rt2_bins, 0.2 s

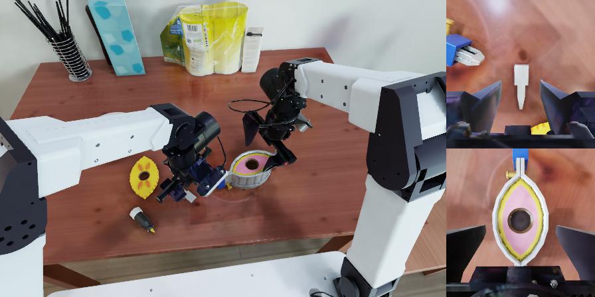R 326 -162 88, -11 32 -94, 94 33 0, 87. L 269 18 50, 0 0 -100, -70 71 0, 44. Camera -35 -37 623, 59 -6 -80, -11 -99 0

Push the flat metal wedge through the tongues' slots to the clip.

0 127 129 125 127 128 129 0 128 128 123 128 128 128 128
